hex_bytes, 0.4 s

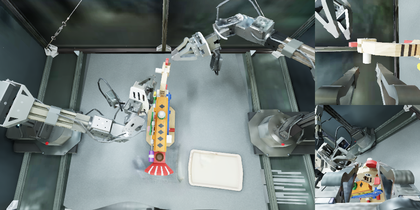R 55 541 361, -88 38 -29, 2 64 77, 34. L -18 579 284, 32 24 91, -2 97 -25, 25. Camera 828, 0 95 32, 100 0 0

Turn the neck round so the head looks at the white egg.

85D79C7A68167D37C947F7E67B47927F17D7776901
